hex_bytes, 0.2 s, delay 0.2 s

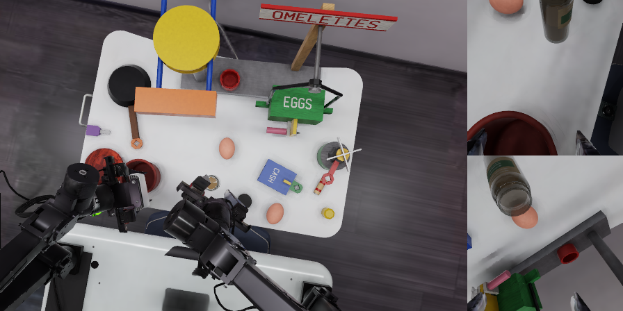R -40 799 -25, -1 86 52, -76 -34 55, 57. L -217 882 -31, 64 75 17, 18 8 -98, 63. Camera 999, 0 100 5, 100 0 0

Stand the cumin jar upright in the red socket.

8DD6E496C8479D545B5B88C074592550C9A49994BB
